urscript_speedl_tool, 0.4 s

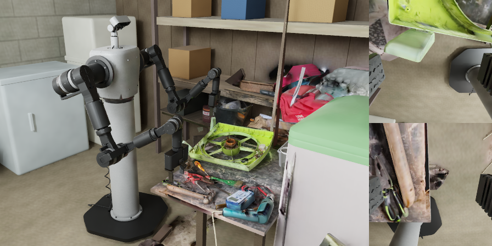R -39 795 1436, -2 100 4, -57 2 -82, 80. L 196 715 2170, -6 100 3, -36 1 -93, 80. Camera 936, 0 34 94, 100 0 0

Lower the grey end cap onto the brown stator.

speedl(in_tool([-0.059, -0.293, 0.081, 0.00, -0.02, 0.58]), a=5) # right
rq_move(0) # right
speedl(in_tool([0.000, 0.000, 0.000, 0.00, 0.00, 0.00]), a=5) # left
rq_move(0) # left
